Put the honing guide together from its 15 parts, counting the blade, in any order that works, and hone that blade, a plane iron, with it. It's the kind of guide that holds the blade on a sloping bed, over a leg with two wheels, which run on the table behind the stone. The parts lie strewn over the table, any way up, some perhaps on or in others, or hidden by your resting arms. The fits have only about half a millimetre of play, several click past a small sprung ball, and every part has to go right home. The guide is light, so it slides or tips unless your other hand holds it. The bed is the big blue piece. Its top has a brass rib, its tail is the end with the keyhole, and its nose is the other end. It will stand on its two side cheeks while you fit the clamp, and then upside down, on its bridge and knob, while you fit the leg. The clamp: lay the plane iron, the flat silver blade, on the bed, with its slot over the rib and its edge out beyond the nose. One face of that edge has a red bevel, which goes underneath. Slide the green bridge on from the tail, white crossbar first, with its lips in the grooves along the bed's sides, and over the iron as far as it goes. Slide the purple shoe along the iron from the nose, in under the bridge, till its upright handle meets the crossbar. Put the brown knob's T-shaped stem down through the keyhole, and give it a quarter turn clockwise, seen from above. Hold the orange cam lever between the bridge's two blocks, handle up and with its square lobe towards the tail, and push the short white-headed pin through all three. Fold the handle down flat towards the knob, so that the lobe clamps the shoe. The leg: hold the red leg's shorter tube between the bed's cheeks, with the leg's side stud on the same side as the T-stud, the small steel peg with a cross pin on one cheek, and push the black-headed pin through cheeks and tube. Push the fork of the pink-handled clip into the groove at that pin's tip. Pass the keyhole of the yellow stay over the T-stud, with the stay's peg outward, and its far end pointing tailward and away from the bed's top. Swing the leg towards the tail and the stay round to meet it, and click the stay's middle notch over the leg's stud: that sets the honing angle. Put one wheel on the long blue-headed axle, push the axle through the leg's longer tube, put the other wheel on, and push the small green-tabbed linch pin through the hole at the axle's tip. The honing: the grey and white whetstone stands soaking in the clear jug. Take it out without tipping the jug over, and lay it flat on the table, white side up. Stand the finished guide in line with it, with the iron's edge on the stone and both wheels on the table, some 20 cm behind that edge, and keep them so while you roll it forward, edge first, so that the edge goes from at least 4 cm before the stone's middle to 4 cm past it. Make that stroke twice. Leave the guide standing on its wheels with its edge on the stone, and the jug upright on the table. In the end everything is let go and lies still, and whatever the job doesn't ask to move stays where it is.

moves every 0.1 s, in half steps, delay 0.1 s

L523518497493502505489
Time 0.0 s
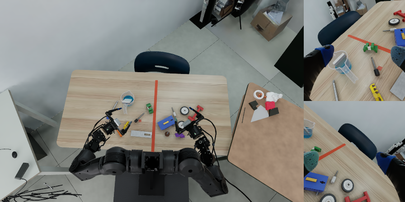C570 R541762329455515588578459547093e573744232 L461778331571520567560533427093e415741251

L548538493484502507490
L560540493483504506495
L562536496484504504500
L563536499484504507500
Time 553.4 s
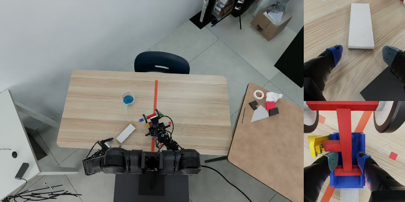C570 R502815322478582553592500538030e551766257 L440825297561541567574500433065e423753257

R497496505
R497496505
R498496503
R498498503
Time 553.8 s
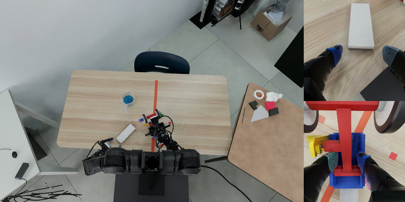C570 R502815322478582553592500538030e551766257 L440825297561541567574500433065e423753257

R498498503
R498498503
hold
hold
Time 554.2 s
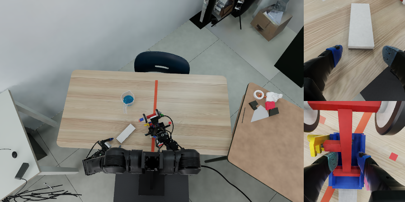C570 R502815323478582553592500538030e551767257 L440825297561541567574500433065e423753257

hold
R500500500502500501470
R502500501502500501470
R503500499500500500485
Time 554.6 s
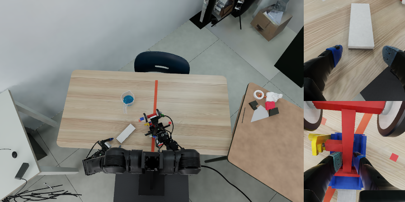C570 R502815323477582553592501538015e551767257 L440825297561541567574500433065e423753257

R503500499500500500487
R501500498500500500487
R501500498500500500487
hold
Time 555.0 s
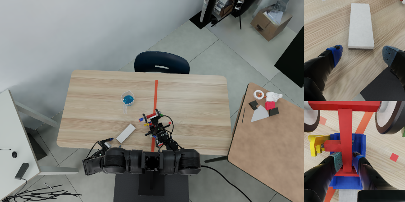C570 R502815323477581553592501538014e551766257 L440825297561541567574500433065e423753257

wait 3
R498468499505492503490
R498438499510484503490
R498438503518476508490
R494452506525472512490
R501468498525470510490
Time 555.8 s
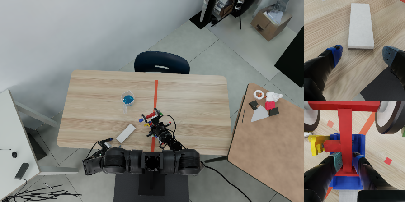C570 R502806322467577555587501550014e557764256 L440825297561541567574500433065e423753257

R504472498523470509490
R502470501524470511490
R502466504524470511490
R502466501525472510490
